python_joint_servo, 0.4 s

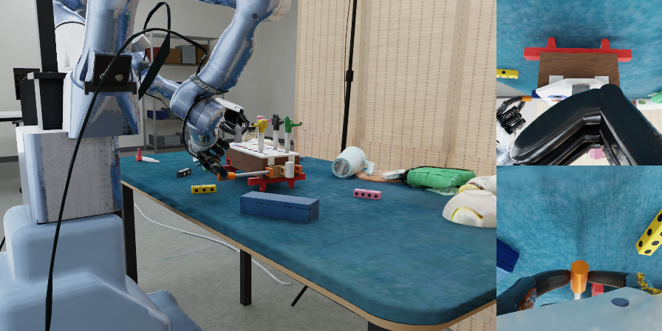R joints 39 -87 -11 -103 -93 56 -86, 261 -98 58, 44 -6 -90, 11 99 -1, 16, tips -5 98 112, -22 110 141, -25 79 89, -39 79 74, -58 82 68. L joints -45 -75 -12 -84 64 38 -18, 461 165 123, -8 -82 -57, 100 -9 0, 18, tips 2 99 116, 24 115 143, 24 77 86, 39 75 74, 56 75 66. Camera -234 -966 266, 54 82 -18, 84 -55 0
right.servo_j([0.685, -1.510, -0.200, -1.790, -1.625, 0.974, -1.494])
right.gripper.move(0.016)
right.move_thumb(-0.005, 0.098, 0.112)
right.move_index(-0.022, 0.110, 0.141)
right.move_middle(-0.025, 0.079, 0.089)
right.move_ring(-0.039, 0.079, 0.074)
right.move_little(-0.058, 0.082, 0.068)
left.servo_j([-0.788, -1.308, -0.203, -1.469, 1.119, 0.671, -0.322])
left.gripper.move(0.018)
left.move_thumb(0.002, 0.099, 0.116)
left.move_index(0.024, 0.115, 0.143)
left.move_middle(0.024, 0.077, 0.086)
left.move_ring(0.039, 0.075, 0.074)
left.move_little(0.056, 0.075, 0.066)

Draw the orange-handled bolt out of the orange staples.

right.servo_j([0.589, -1.634, -0.248, -1.691, -1.662, 1.008, -1.540])
right.gripper.move(0.000)
left.gripper.move(0.000)
left.move_thumb(0.002, 0.098, 0.117)
left.move_index(0.024, 0.114, 0.143)
